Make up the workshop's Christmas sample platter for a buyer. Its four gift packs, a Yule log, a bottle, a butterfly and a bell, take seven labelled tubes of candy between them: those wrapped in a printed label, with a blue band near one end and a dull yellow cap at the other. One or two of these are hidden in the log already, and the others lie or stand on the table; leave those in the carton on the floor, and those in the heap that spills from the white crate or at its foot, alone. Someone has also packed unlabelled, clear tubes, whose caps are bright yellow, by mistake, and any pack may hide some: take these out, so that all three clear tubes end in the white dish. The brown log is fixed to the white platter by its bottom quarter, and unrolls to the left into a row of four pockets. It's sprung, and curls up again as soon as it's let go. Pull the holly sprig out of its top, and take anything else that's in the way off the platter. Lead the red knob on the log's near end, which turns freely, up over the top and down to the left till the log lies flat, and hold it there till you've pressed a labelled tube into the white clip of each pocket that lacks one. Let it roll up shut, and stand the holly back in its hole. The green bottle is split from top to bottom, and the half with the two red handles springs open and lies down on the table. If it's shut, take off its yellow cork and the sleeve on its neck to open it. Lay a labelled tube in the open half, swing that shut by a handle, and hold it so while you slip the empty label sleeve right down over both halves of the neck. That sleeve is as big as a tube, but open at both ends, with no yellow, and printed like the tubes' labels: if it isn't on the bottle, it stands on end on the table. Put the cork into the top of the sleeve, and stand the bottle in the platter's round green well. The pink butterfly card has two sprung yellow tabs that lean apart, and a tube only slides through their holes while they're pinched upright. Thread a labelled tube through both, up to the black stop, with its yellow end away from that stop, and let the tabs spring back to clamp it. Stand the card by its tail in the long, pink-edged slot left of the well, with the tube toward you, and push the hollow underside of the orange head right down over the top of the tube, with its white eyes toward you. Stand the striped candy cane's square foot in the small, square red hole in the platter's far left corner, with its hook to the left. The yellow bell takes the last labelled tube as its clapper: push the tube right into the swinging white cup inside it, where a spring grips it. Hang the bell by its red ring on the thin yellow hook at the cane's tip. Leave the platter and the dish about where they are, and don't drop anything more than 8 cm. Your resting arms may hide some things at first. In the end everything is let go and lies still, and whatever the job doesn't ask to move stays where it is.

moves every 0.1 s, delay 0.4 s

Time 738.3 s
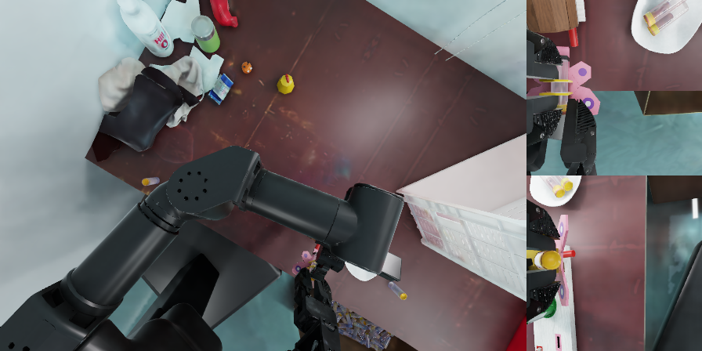C593 R535661172515596522413502550021e568591087 L538659178494578438459442430018e478598237

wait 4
R495494492
R491488484
R488484480
R488484480
R488484480
R489483481
R492478482499506504490
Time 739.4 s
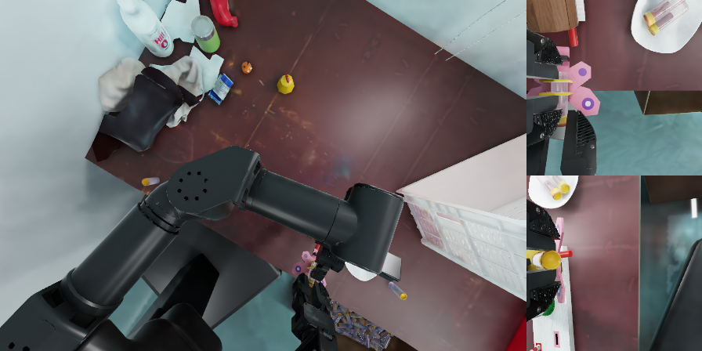C593 R533659169515597522413502550021e568590084 L538659178494578438459441430018e478598237

R495473482499512508490
R507469487498521513490
R515467490497528517490
R525474497496532519490
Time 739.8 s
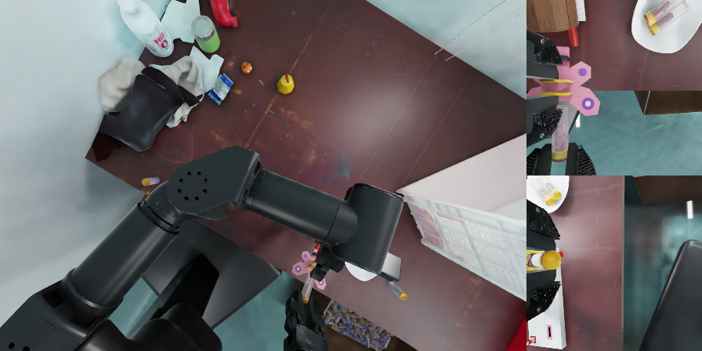C593 R528653160514597521413502550021e567587078 L538659178494578438459441430018e478598237

R527482498496532520490
R529496498495532521490
R529505498495532521490
R527520498495532522490
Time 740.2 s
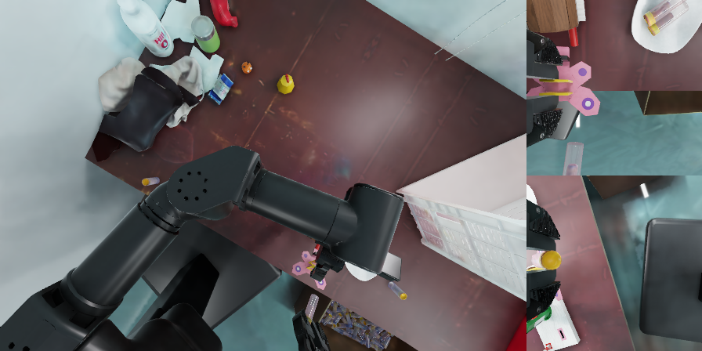C593 R529640153496599513436488575021e562583066 L538659178494578438459442430018e478598237

R527529498495532522490
R525544496494532523490
R525553496494532522490
R521561494493529520490
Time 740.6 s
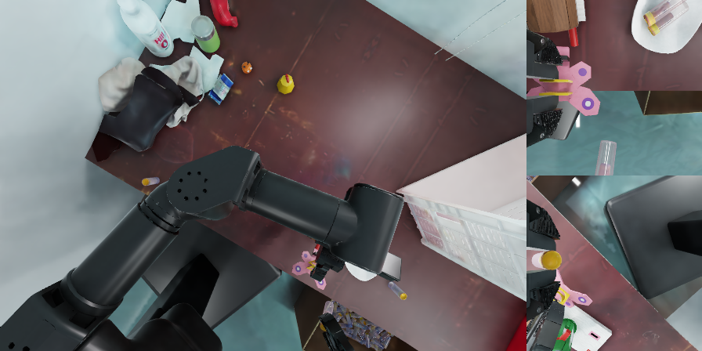C593 R539639153471595513480481596021e558584059 L538659178494578438459442430018e478598237

R517564494494526518490
R509553495496517513490
R505541495497510508490e502517505
R502527499499505504490e501515504
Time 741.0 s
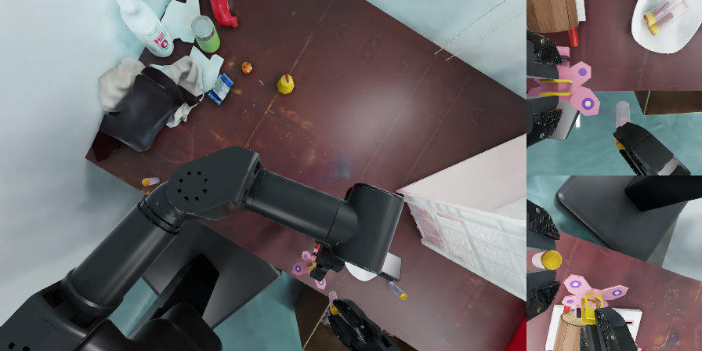C593 R549656153451584525529489595021e556588056 L538659178494578438459442430018e478598237

R501521500
R501514501
R501511500
R501507500
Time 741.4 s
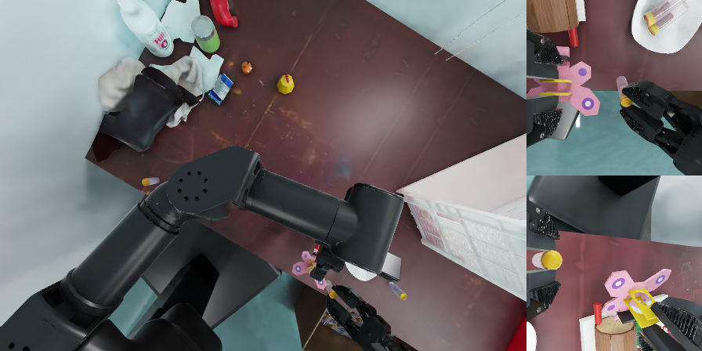C593 R553675151445577532549499587021e556593058 L538659178494578438459442430018e478598237

R500504500
hold
hold
hold
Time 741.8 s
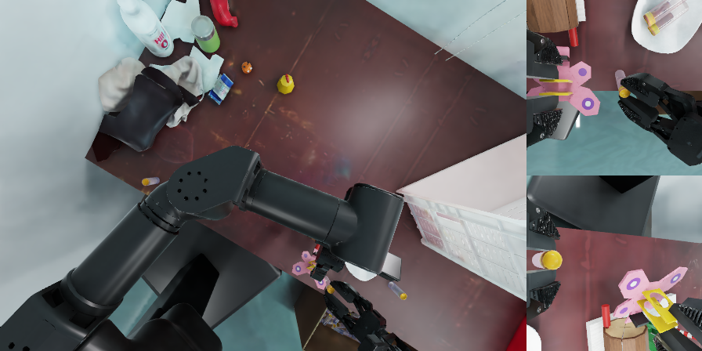C593 R553680152445577533550500586021e557596059 L538659178494578438459442430018e478598237

R500500500500500500517
R500500500500500500517
R500500500500500500514
R500500500500500500506
hold
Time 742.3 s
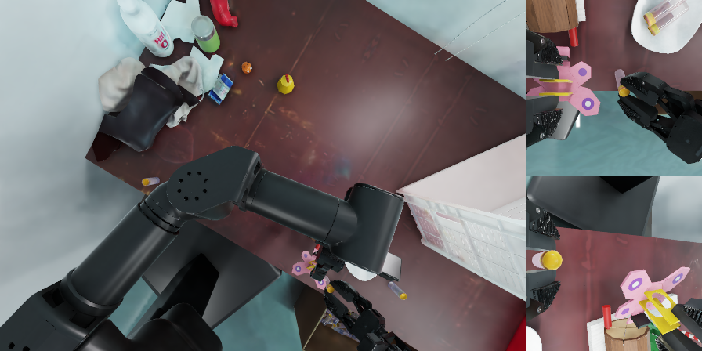C593 R553681152445577533550500586021e557596059 L538659178494578438459442430018e478598237

hold
hold
hold
hold
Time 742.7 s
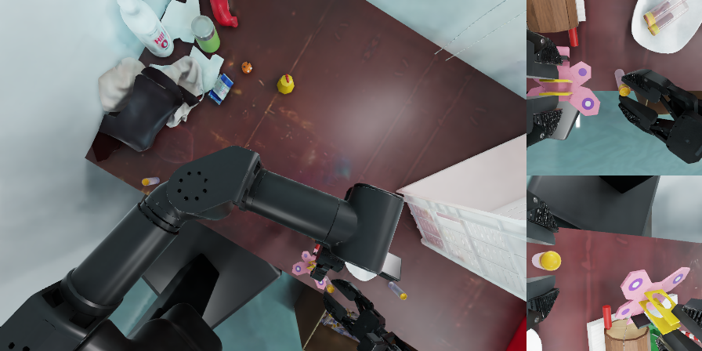C593 R553681151444577532550500586036e557596059 L538659178494578438459442430018e478598237

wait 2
R501500500
R505490497
R509479494
R512472494
R512472495
R511480493504504505500
R510488493508507510500
R510509487513513517500
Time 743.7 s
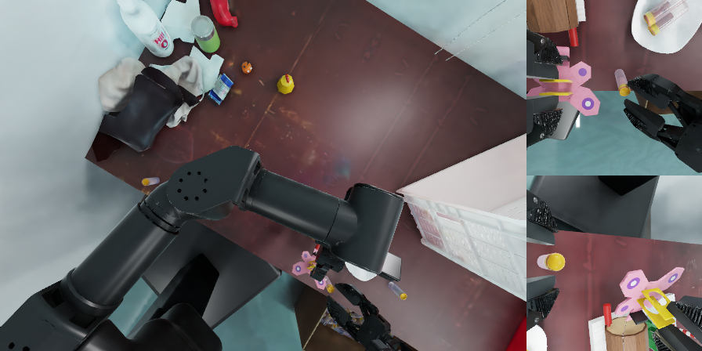C593 R555676150444576532550500586036e556595058 L538659178494578438459442430018e478598237

R507524486517517523500
R503530485512515520500
R499525491508511514500
R499512498504505507500
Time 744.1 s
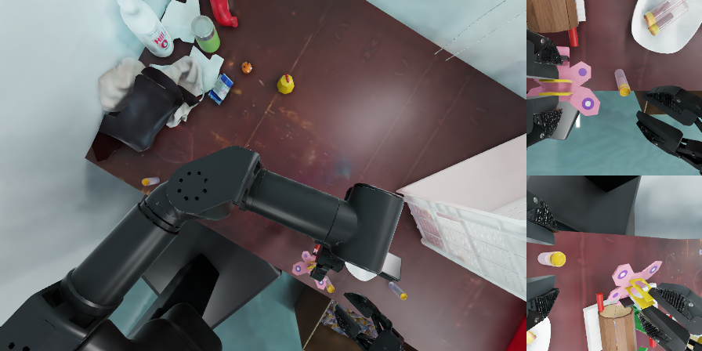C593 R559668149439566544556497583036e555594055 L538659178494578438459442430018e478598237

R499508497
hold
hold
hold
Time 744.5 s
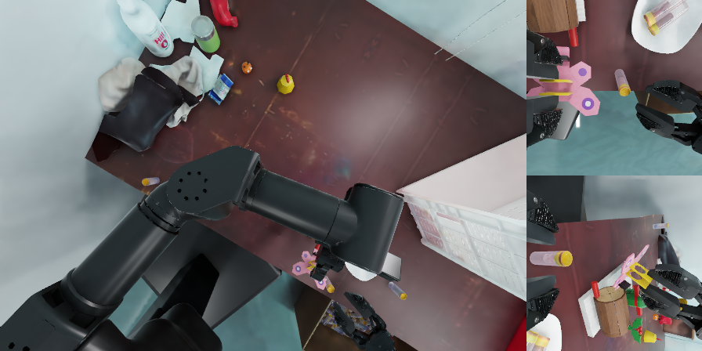C593 R560675146436541564570499571036e555601057 L538659178494578438459442430018e478598237

R494508505
R489517512
R484518515
R483514515
R489507510
